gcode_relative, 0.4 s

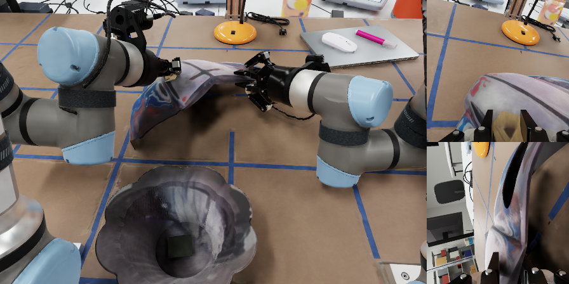R 507 -15 87, 67 66 -34, -33 -15 -93, 22. L 509 151 99, 78 -27 -57, -13 -95 28, 30. Camera -68 11 481, 68 5 -73, 6 -100 -1

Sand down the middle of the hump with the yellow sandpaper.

T1 G91 G1 X-1.0 Y-0.8 Z-1.9 A-0.1 B0.4 C0.1 S0.3
T2 G91 G1 X5.2 Y-6.3 Z1.5 A0.8 B0.3 C0.6 S0.0
